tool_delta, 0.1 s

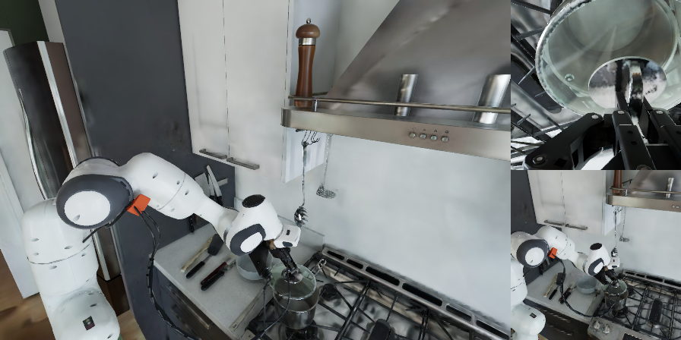R 133 649 679, 41 90 15, -35 0 94, 14. Camera 889, 0 36 93, 100 0 0

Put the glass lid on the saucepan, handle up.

R484487498501496501486
